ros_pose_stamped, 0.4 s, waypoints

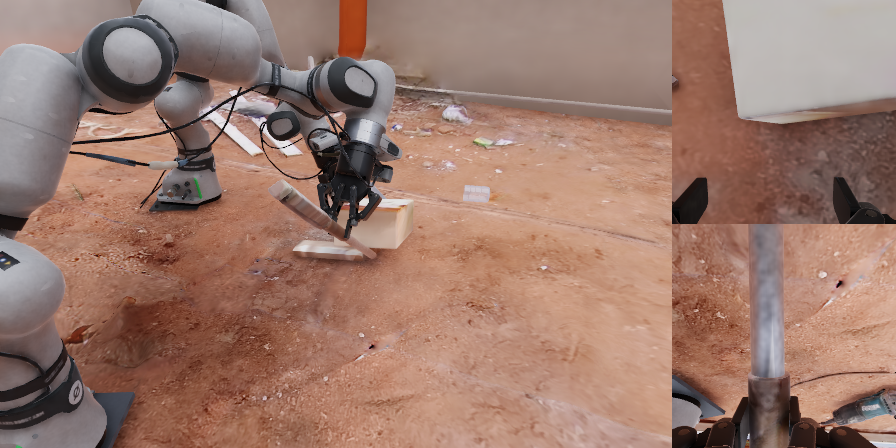R 475 -183 245, -25 -55 -80, 92 -40 -2, 31. L 499 295 91, 36 -16 -92, -43 -90 -1, 89. Camera 448 -923 676, 2 87 -49, 100 -3 0
right_pose: {position: {x: 0.4745, y: -0.1829, z: 0.2448}, orientation: {x: 0.791, y: 0.522, z: -0.270, w: 0.168}}
right_gripper: {position: 0.0307}
left_pose: {position: {x: 0.4994, y: 0.2950, z: 0.0911}, orientation: {x: 0.955, y: -0.218, z: 0.196, w: 0.037}}
left_gripper: {position: 0.0892}

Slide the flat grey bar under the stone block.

right_pose: {position: {x: 0.4763, y: -0.1788, z: 0.2459}, orientation: {x: 0.792, y: 0.523, z: -0.265, w: 0.168}}
right_gripper: {position: 0.0002}
left_pose: {position: {x: 0.5345, y: 0.3703, z: 0.1003}, orientation: {x: 0.942, y: -0.263, z: 0.206, w: 0.031}}
